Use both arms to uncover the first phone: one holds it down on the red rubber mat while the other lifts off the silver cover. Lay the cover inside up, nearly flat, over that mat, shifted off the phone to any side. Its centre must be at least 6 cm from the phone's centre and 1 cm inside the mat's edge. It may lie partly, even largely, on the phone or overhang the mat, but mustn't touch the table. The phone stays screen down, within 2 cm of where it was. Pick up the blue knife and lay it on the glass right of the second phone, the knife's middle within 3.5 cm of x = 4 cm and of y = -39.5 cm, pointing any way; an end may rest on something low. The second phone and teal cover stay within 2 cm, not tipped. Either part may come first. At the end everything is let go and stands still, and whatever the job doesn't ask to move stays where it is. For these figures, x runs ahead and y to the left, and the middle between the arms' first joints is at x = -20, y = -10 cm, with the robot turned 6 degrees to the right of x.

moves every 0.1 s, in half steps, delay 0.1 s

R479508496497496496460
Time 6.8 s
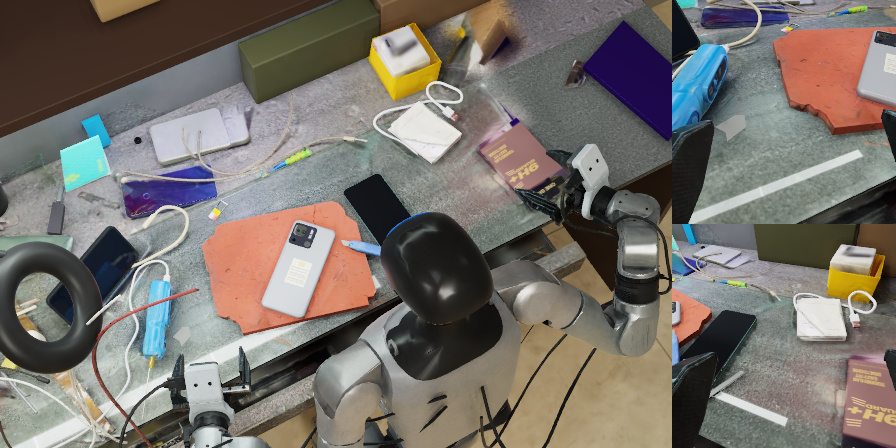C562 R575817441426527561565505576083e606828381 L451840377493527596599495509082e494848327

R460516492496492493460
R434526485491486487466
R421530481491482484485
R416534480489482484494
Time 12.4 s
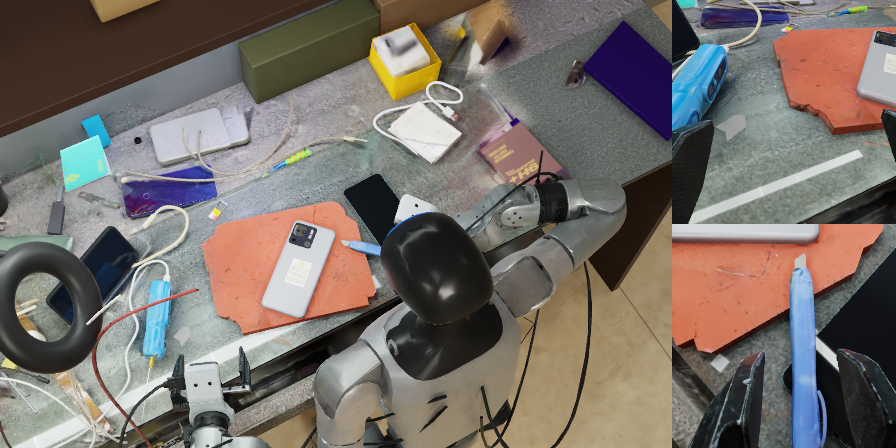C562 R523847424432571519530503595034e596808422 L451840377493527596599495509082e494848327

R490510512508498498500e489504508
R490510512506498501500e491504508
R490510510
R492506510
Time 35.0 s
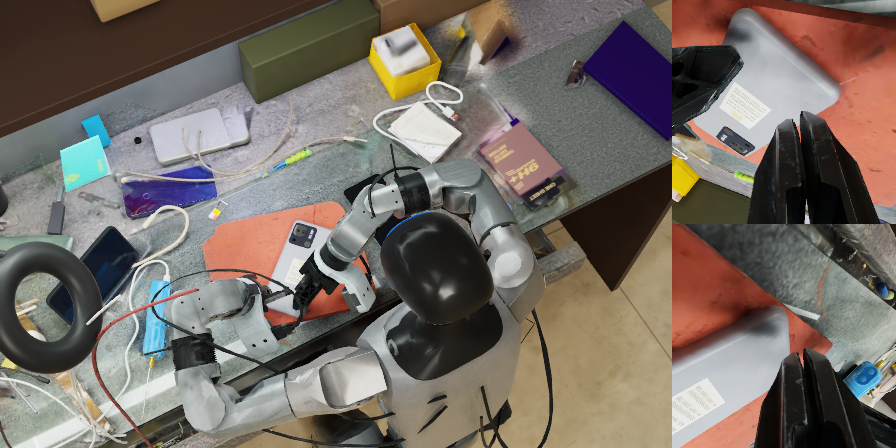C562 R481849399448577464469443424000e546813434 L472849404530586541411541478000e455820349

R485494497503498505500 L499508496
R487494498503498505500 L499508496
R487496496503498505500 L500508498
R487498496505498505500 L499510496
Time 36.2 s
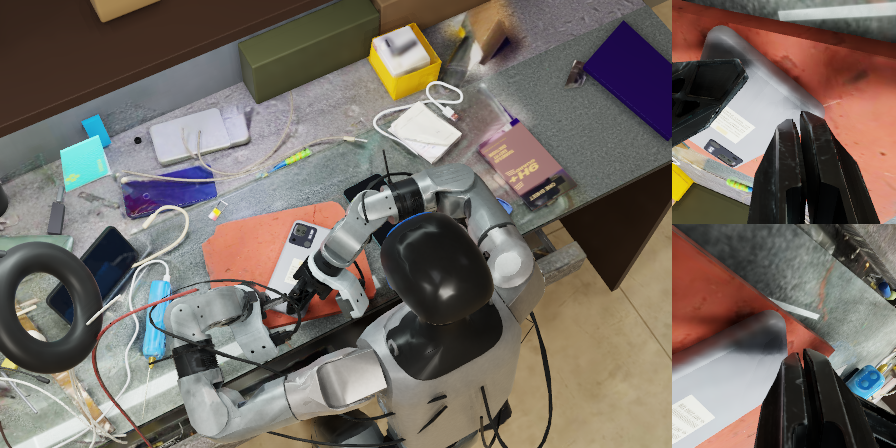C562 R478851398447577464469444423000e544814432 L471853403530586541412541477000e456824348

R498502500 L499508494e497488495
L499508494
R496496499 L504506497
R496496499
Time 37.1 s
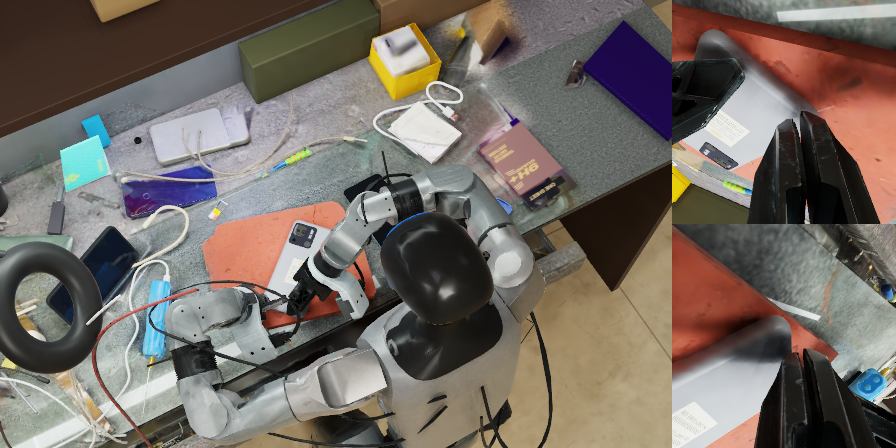C562 R478852398448578465469444423000e544815432 L471854402530586541412541477000e456823347

R498496500
R498496500
R498496500
R498494502 L500498500
R499492504 L500496502
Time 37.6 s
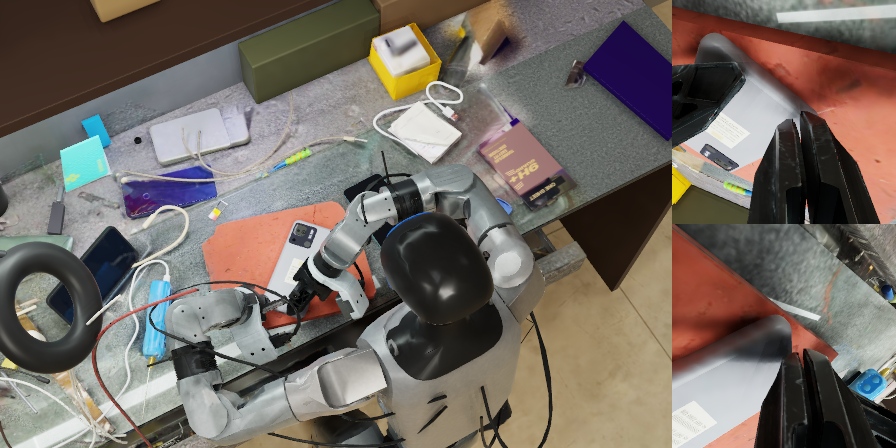C562 R478852398448578465470445422000e544815432 L471854402530586541412541477000e456823347

R499492504 L503498504
R499494504 L503500505
R499498504 L503500505500500498500
R501502504500502500500 L503502504
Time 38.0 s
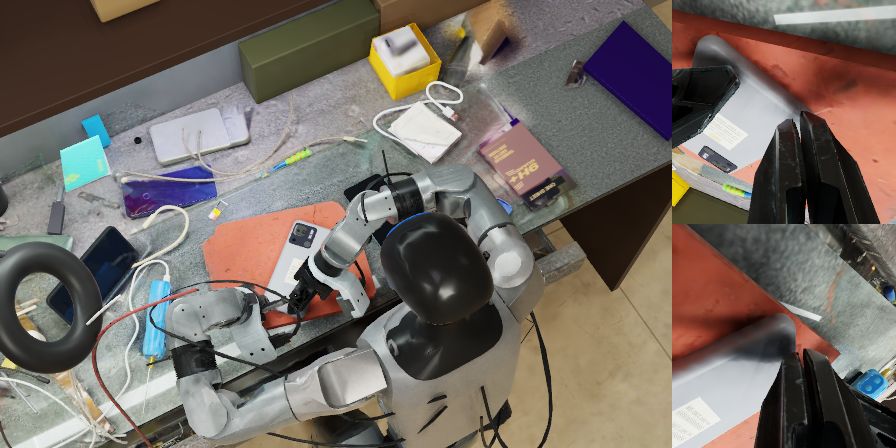C562 R479852398448578465470445422000e544814432 L471854402529587540411540477000e456822347

R501506504 L502506502498500498500
R501506504 L502506500e497492496
R501504504 L502506500e497492496
R503504504 L500506500
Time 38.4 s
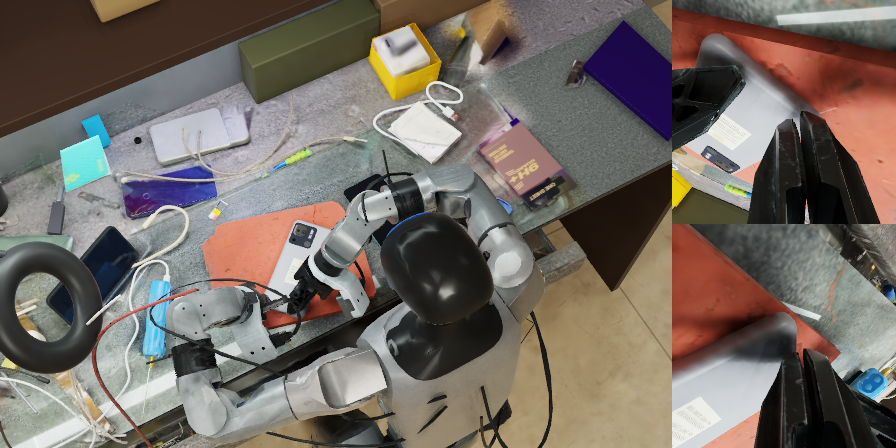C562 R478852398448578465470445422000e544814432 L471854402530587540412541478000e456822347

R503504504 L500504500
R503504504 L500504500
R503504504 L500504500
R503504504 L500504500
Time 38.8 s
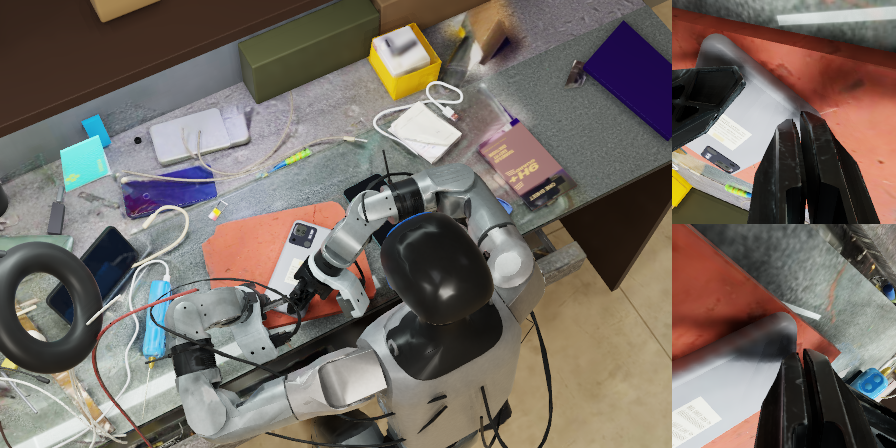C562 R478852398448578465470445422000e544814432 L472854402530587540412541478000e456821347

R502504502 L498504500
R502504502 L498504500
R500504502 L498504500
L498504498
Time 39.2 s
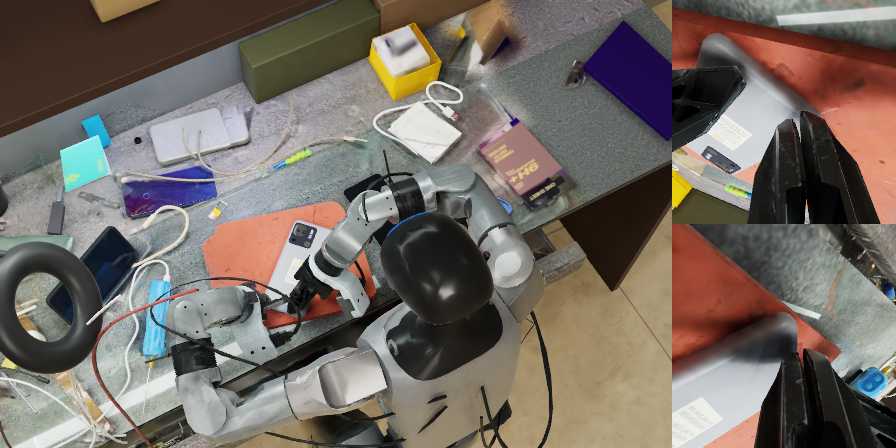C562 R478852398447578465470445422000e544815432 L472854402530587540411541478000e456821347

R502504502 L498504498
L498504498
L498504498
L498504498
L498504498
R505508503501500496500 L497508496496498503500
R507514505503500493500 L497512495
R509518506503500493500 L496516493495498503500
R509520506505502493500 L496518491493500504500
R512522508504502491500 L494520489493500504500
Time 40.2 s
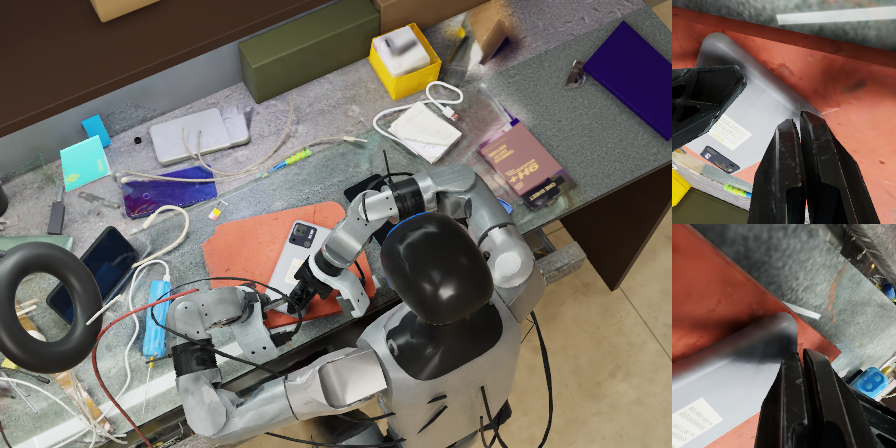C562 R478852398447577465470445422000e544815432 L472854403530587540412541477000e456821347

R512526508506502491500 L493522487491498504500
R514528509506500489500 L493524487491498504500e499492494
R516530511506500489500 L493528485489498504500e499490494
R516534511508502488500 L491530484489500506500
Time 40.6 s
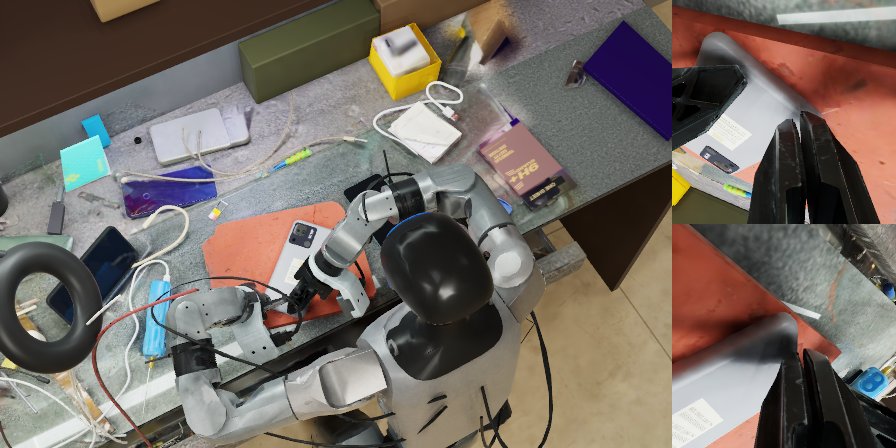C562 R478852398447577465470444422000e544815432 L472854403530587540412541477000e456820347

R516534511508502488500 L491530484489500506500
R519536513507502486500 L490532482487498507500
R521540514509502486500 L488532482487498507500
R523544514509502484500 L488534480485498507500
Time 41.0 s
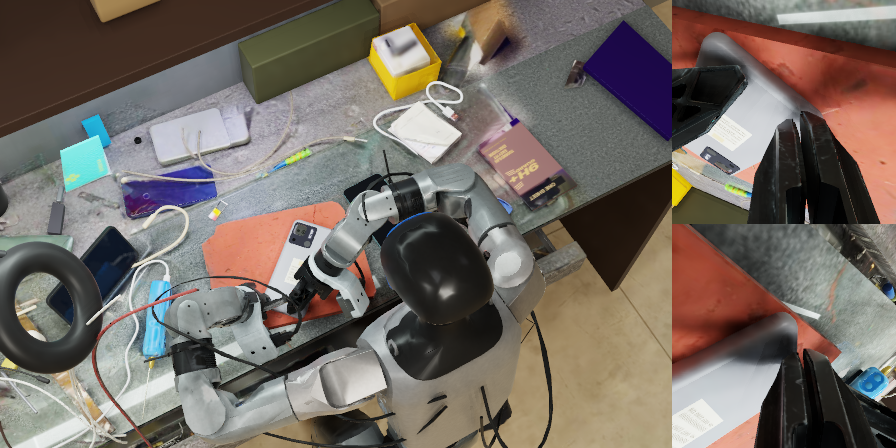C562 R478853398447577465470444423000e544815432 L472855403530587540412541478000e455819346

R525546515509502484500 L487538478483498507500
R526550517511502482500 L487540478483498507500e499492496
R526550517511502482500 L487540476483498507500e499490494
R526550517511502482500 L487540476484498509500
R528550517511502482500 L487540476484498509500
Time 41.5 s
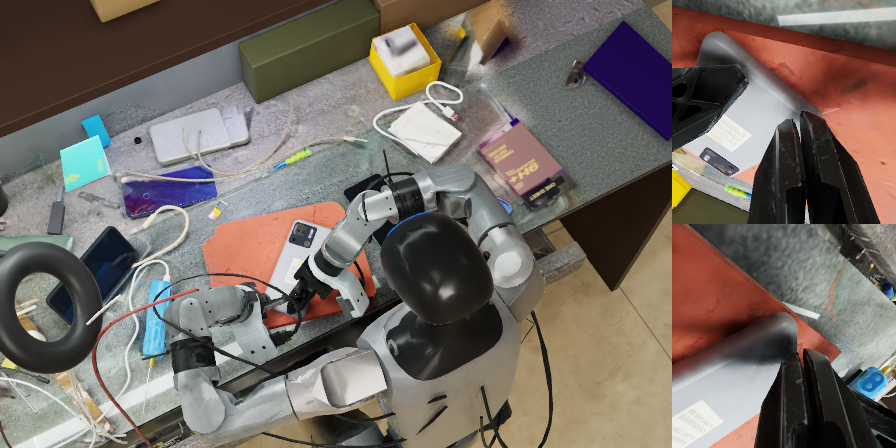C562 R478853398447577465470444423000e544814433 L472855403530587540412541477000e455817346

R528548517511502482500 L487540476484498509500
R526548517511502482500 L487540476485496509500
R528548517511502482500 L487540476485496509500
R528548517511502482500 L487540478485498507500
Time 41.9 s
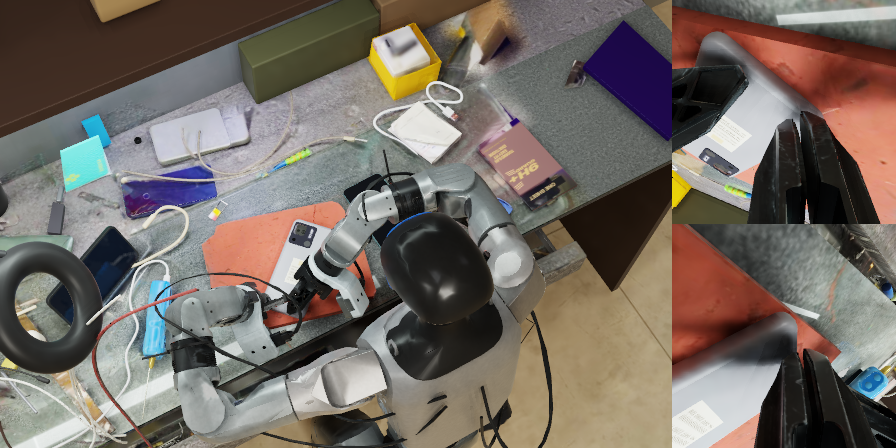C562 R478853398447577464470444423000e544814432 L472855403530587540412541477000e455816346

R528550517511502482500 L487540476483498507500
R528548517511502482500 L487540476483498507500
R528548517513502481500 L487540476483498507500
R528548517513502481500 L487540476483498507500
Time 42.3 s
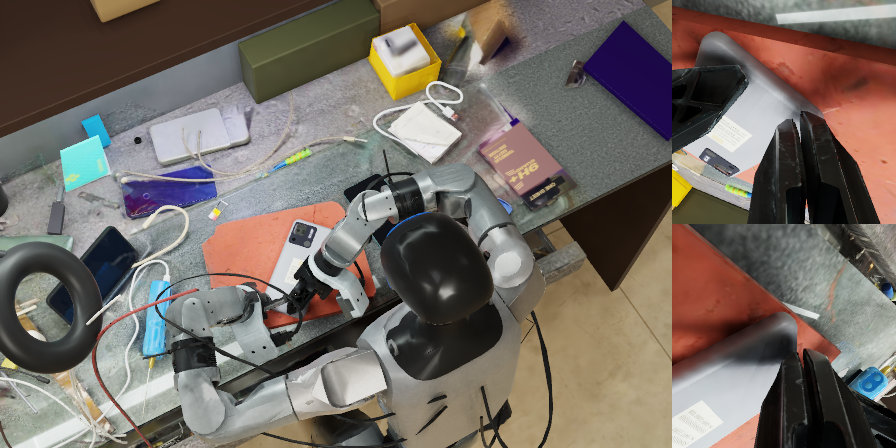C562 R478853398447577464470444423000e544814432 L472855403530587540411540478000e455816346

R528548517511502482500 L487540476483498507500
R528548517511502482500 L487540476483496507500
R528548517511502482500 L487540476483496507500
R528548517511502482500 L487540476483496507500
R528548517511502482500 L489540474483498507500
R528548517513502481500 L489540474483498507500
R528548517511502482500 L487540476483498507500
R528548517511502482500 L487540476483496507500
R528548517511502482500 L487540476483496507500
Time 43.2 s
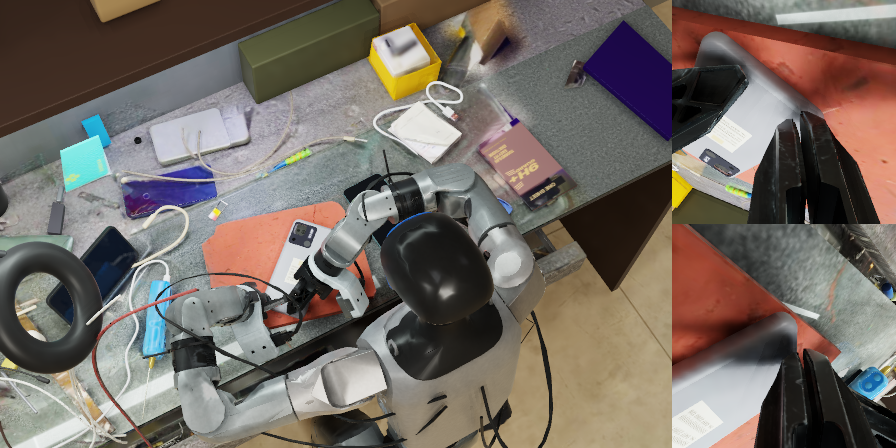C562 R478853398447577464470444423000e544814432 L472855403529587540411540478000e455816346

R528548517511502482500 L487540476483496507500
R528550517511502482500 L489540474483498505500
R528548517511502482500 L489540474483498505500
R528550517511502482500 L487540476483496507500
R528548517511502482500 L487540476483496507500
R528548517511502482500 L487540476483496507500
R528550517511502482500 L489540474483498507500
R528548517511502482500 L489540474483498507500
R528548517511502482500 L487540476483498507500
R530552516513502481500 L486542472483498507500
R532554516512502479500 L487544468481498508500
R534556516512500479500 L487546466479498508500
R534556516512500479500 L487544468480500510500
R534556516512500479500 L487544468479500508500
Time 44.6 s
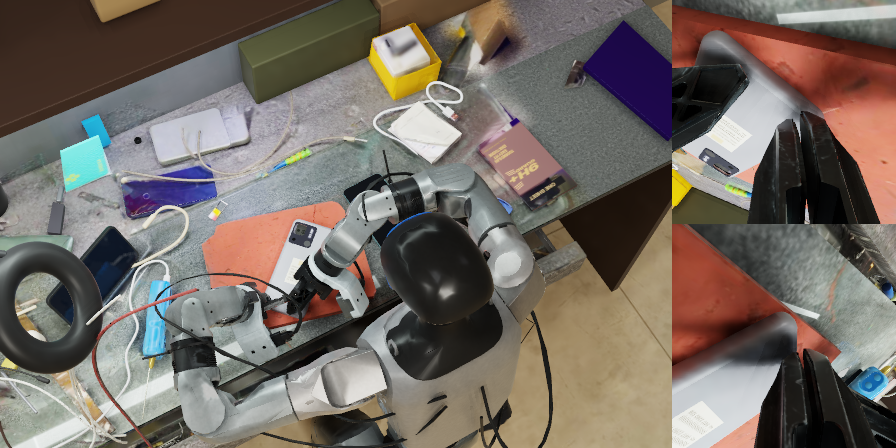C562 R478853398447577465470444423000e544814432 L472855403530587540411541478000e455816346

R534556516512500479500 L487544468479498508500
R534556516512500479500 L487544468479498508500
R534556516512500479500 L487544468481498508500
R534556516512500479500 L487544468481500508500
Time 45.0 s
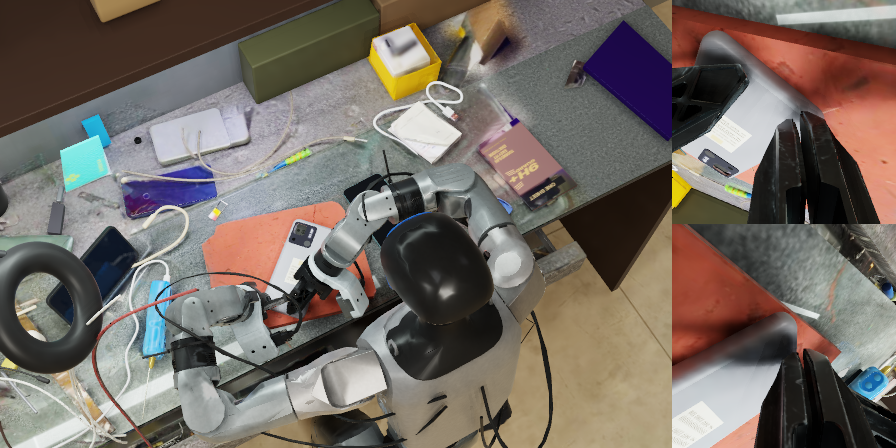C562 R478853398447577465470444423000e544814432 L472855403530587540411541477000e455816346

R534556516512500479500 L487544468481500508500
R534556518512500479500 L487544468480500510500
R534556518512500479500 L487544468480500510500
R534556518512500479500 L487544468480500510500
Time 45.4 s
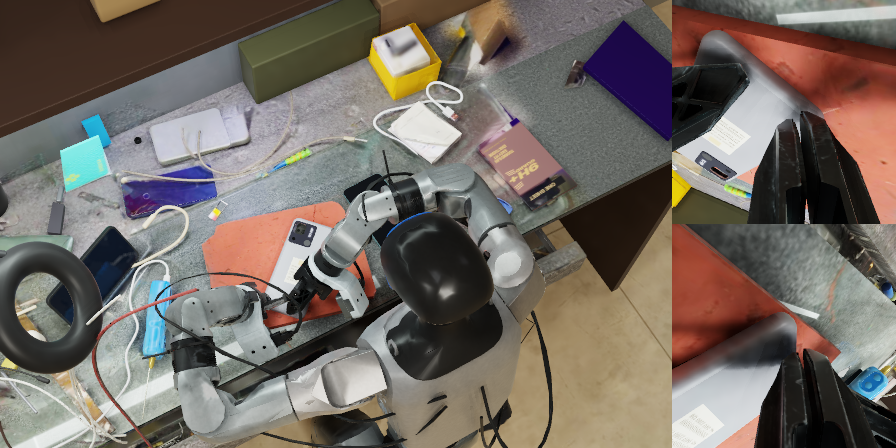C562 R478853398447577464470444423000e544814432 L472855403530587540412541477000e455816346

R534554518512500479500 L487544468481500508500
R534556518512500479500 L486544468481498508500
R534556518512500479500 L487544468481500508500
R534556518512500479500 L487544468482500510500
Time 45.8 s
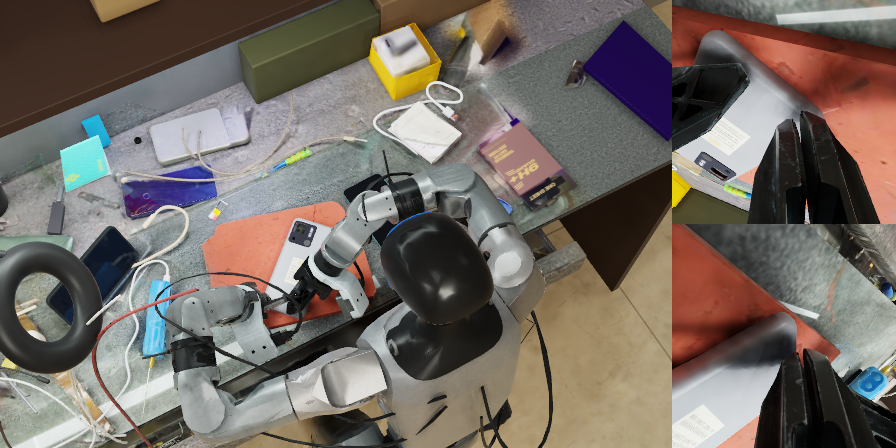C562 R478853398447577464470443423000e544814432 L472855403530587540412541477000e455816346

R534556518514500479500 L487544468482500510500
R534556518514500479500 L487544468480500510500
R534554518512500479500 L486544468480500510500
R534554518512500479500 L487544468479500508500
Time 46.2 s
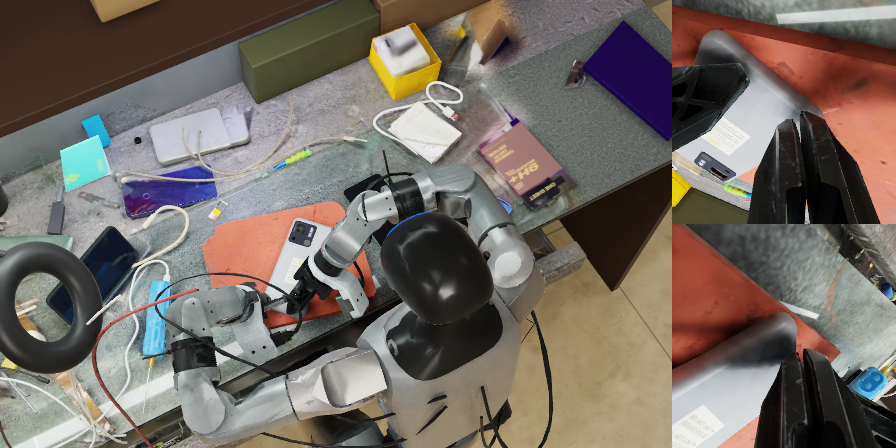C562 R478853398447577464470443423000e544814432 L472855403530587540411541477000e455816346

R534554518512500479500 L487544468481500508500
R534554518512500479500 L487544468481500508500
R523530512510500488500 L492524479487500505540
R511506506507498495500 L496504489495500503540
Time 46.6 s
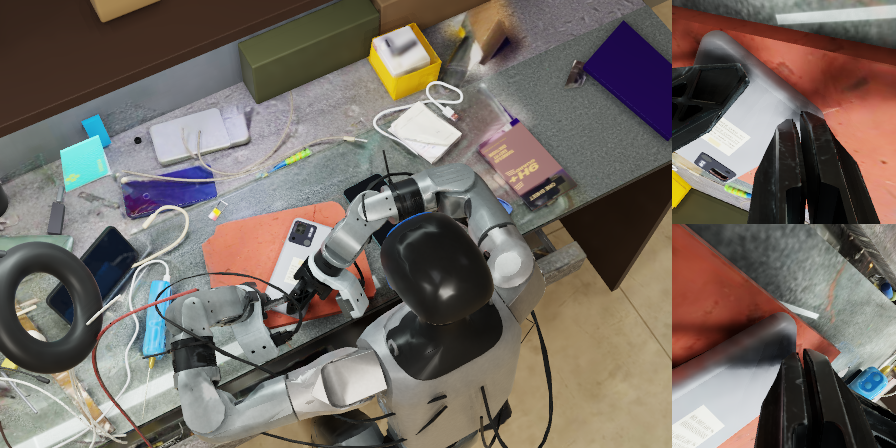C562 R478853398447577464470443423000e544814433 L472854403530586540412541478005e455816346

R502484500505498503500 L495490497498498502540
R491462496500496510500 L493480504505496503540
R498462492491510506500 L504468518505486487540
R505462487480522502500 L490466522499472486525
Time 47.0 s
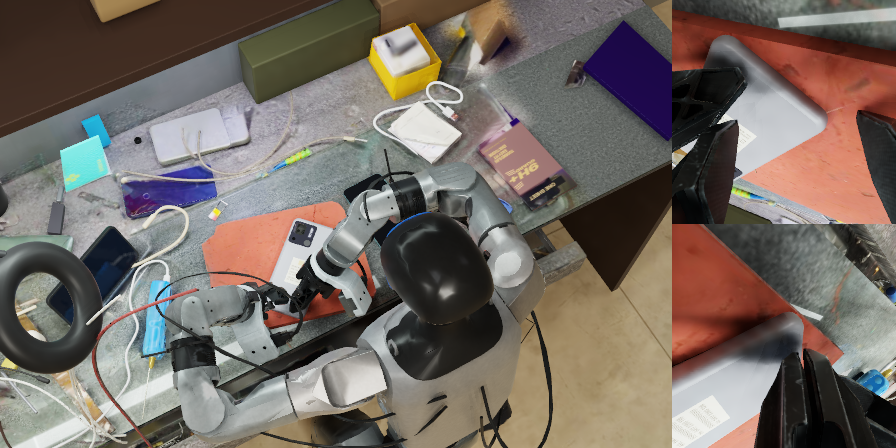C562 R479852399448579467471447420000e545814433 L471853402529587539411540477065e455815346

R505466483478522500500 L500472520498476482509
R515472481475522497500 L496478519496472480500
R517472482472528493500 L494478522496466478500
R513476483477522496500 L493480518497472484500
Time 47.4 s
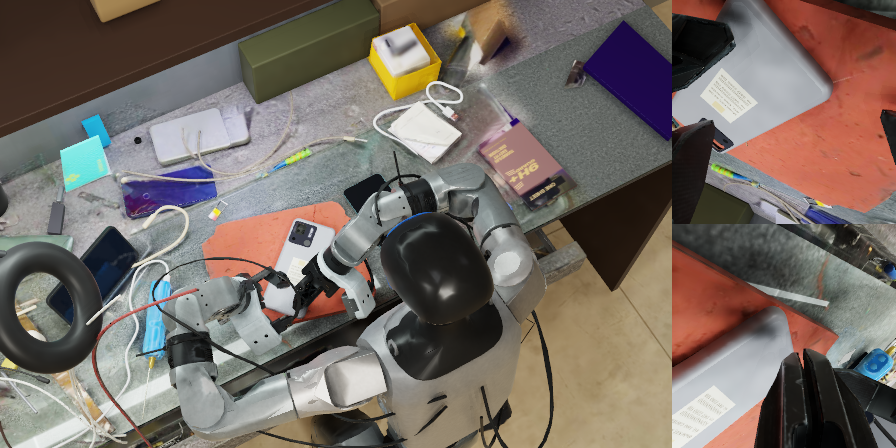C562 R481849399444576468459441431000e548816434 L470849405529586542419545464082e455811346

R513476485477522496500 L498482519496472482500
R517480493474526493500 L498480523496468480500
R522480498470532492500 L502480528495462476500
R522480500468534492500 L505482527495460475500
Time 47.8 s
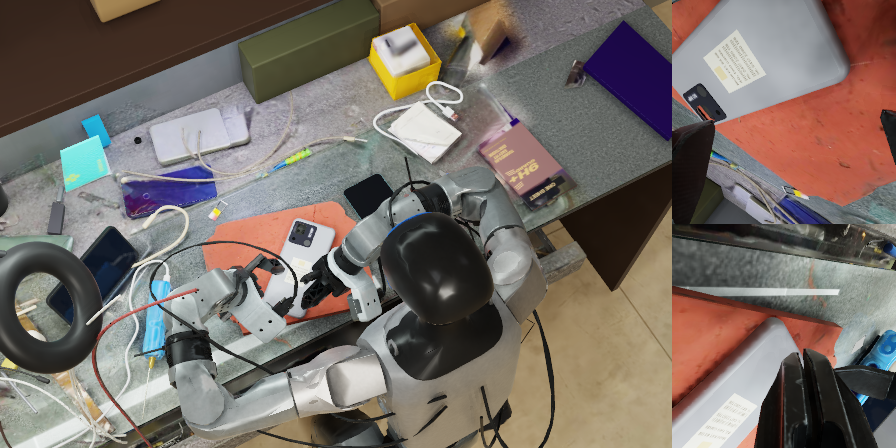C562 R485847399442575469446436446000e553819434 L469847408529585544431551448082e455809346

R522482506468532492500e534526495 L509486527495462475500
R520484510470530492500 L509486527495462476500
R514486507477522496500 L506490521496472482500
R514486509479522496500 L508492519496472482500
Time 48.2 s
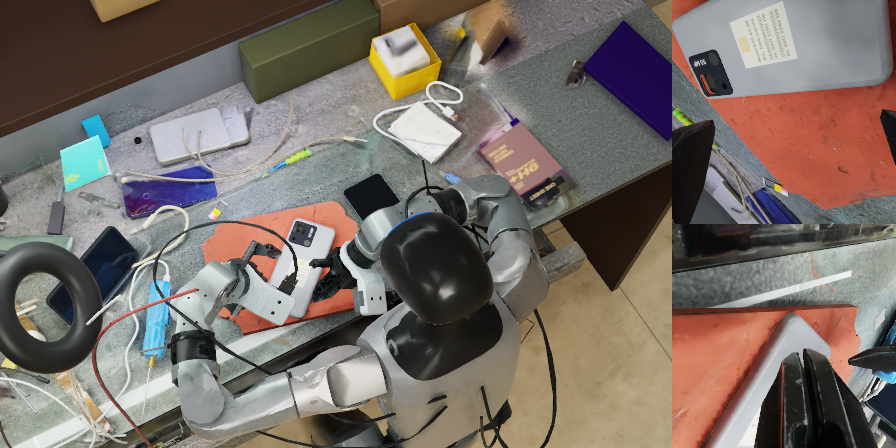C562 R489846402440574469433433469000e559823433 L470846412530583547451555433082e455809345

R516488511475524495500 L508492521496470482500
R514490507479520496500 L510492518497476484500
R514490507477520496500 L508492519496474482500
R516490511476522494500 L511492522496470480500
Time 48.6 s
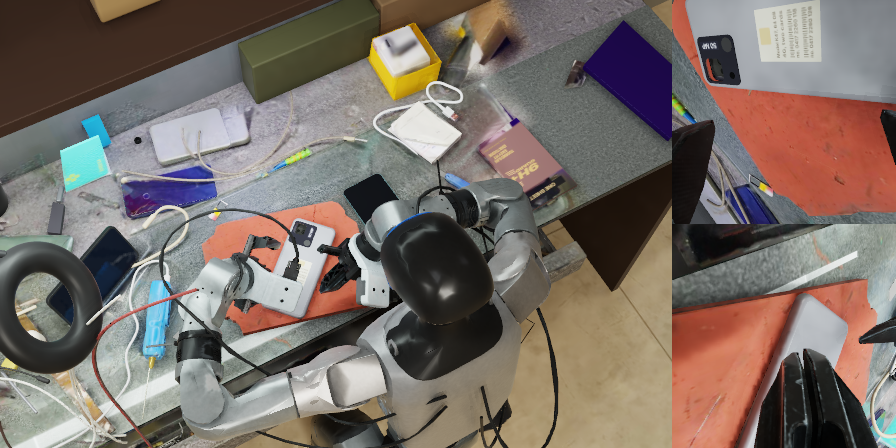C562 R492846405438573471427433486000e564825432 L471846414530582548467556424082e455809345

R514490509479520496500 L510492520499474484500
R514490509479520496500 L510492520499474484500
R516490511475524495500 L511490522498472480500
R514492509479520496500 L510492520498476482500
